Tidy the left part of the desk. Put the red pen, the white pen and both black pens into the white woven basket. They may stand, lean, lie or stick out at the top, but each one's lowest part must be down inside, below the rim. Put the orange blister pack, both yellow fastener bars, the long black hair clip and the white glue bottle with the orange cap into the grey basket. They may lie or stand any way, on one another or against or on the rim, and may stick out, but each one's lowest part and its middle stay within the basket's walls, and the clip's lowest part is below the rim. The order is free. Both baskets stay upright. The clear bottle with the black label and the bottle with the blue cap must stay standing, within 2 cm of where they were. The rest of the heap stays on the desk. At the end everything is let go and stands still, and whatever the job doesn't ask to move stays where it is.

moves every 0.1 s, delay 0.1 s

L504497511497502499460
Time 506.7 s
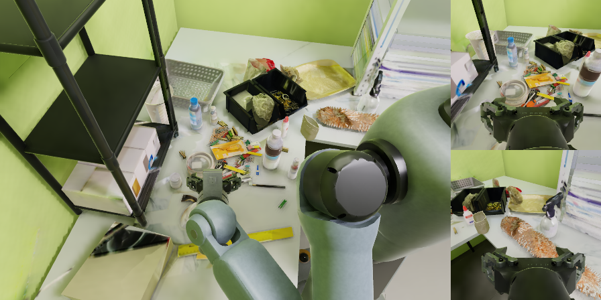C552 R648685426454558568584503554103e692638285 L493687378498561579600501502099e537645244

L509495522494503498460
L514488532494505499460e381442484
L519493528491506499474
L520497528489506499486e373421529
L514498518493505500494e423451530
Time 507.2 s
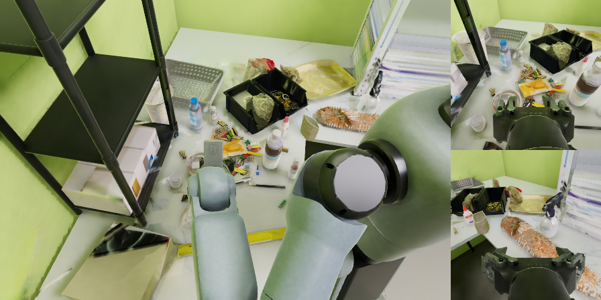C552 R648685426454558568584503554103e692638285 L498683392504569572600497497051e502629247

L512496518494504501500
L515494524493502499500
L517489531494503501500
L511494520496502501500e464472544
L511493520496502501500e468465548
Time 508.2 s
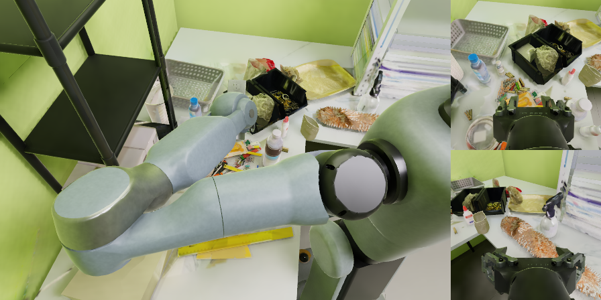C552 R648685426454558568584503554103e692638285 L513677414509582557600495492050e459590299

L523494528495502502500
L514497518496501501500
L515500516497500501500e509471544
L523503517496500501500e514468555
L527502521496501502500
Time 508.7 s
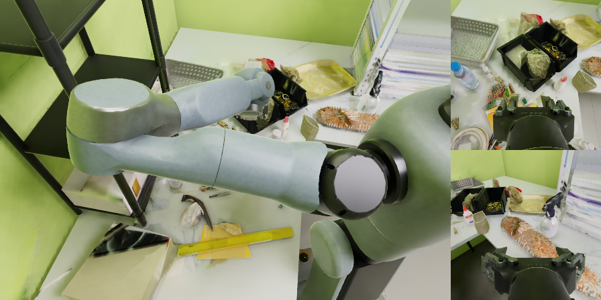C552 R648685426454558568584503554103e692638285 L525676424509586549599496490050e461574326

L517502515497500501500
L518506511498500501500
L525511511497500502500
L533513511497501502500
L520508509
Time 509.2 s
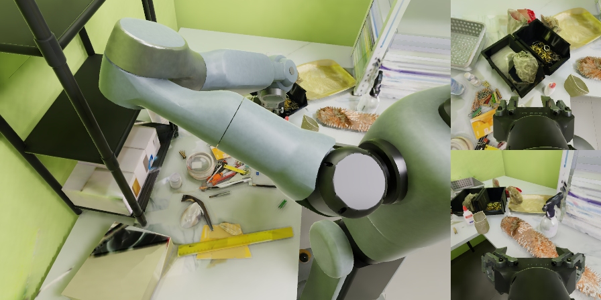C552 R648685426454558568584503554103e692638285 L538680431506589545599498490050e469568348

L519511506498500501500
L524515508
L529517508498501501500
L518513505
L512512507
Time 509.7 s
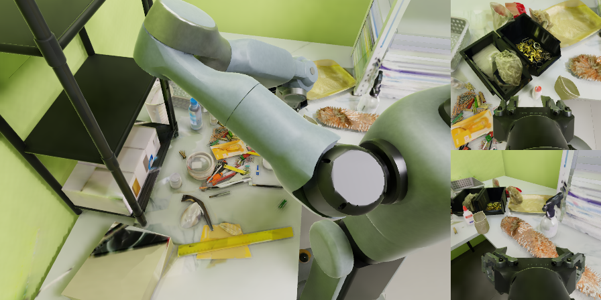C552 R648685426454558568584503554103e692638285 L549687434506591542599499489050e478569364

L509515508
L508515507499500501500
L506511506
L505508505
L504507504
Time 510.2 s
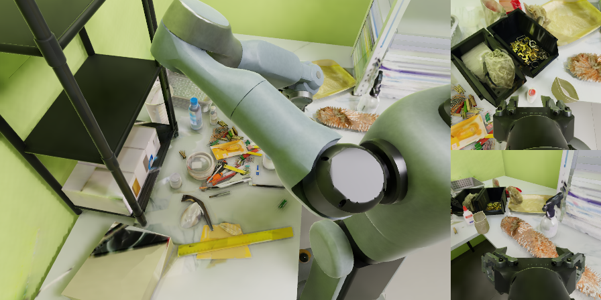C552 R648685426454558568584503554103e692638285 L553693437505591541599500489050e483572371

L503506503
L503505503
L503505503
L503505504
L502504504
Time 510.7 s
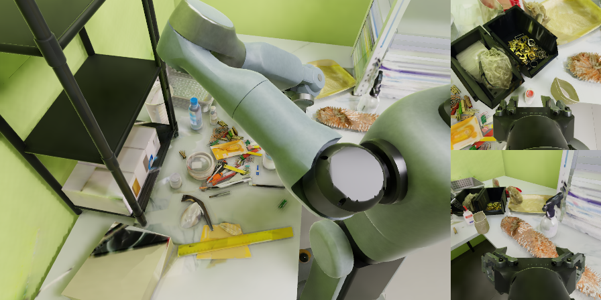C552 R648685426454558568584503554103e692638285 L555696438504591541599500490050e484574374

L501502502
hold
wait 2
L500506500
L500513498
L499516500
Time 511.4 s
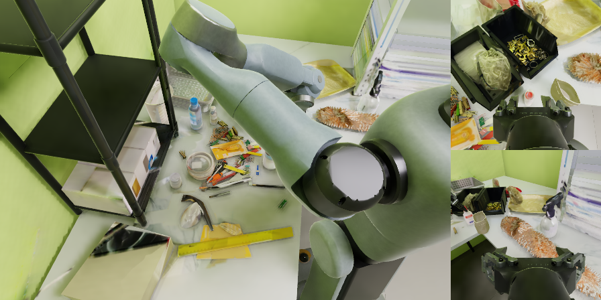C552 R648685426454558568584503554103e692638285 L555698438505591542599500490050e485576375

L499513503
L499508504
L499507503
L500507503
L499506503
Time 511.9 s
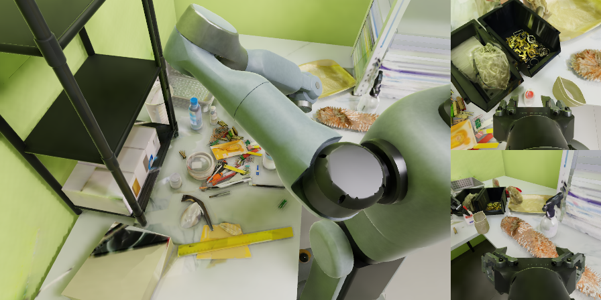C552 R648685426454558568584503554103e692638285 L555703440505591541599500489050e486579377

L499506503
L500506503
L500506502
L499504502
L499502501
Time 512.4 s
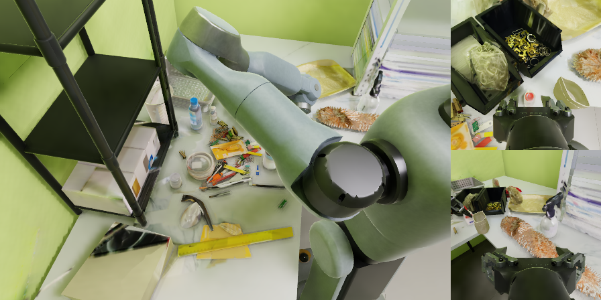C552 R648685426454558568584503554103e692638285 L555706441505591541599500490050e487581378

hold
hold
hold
L499501500500500500460
L500502500500500500460
L500501500500500500460
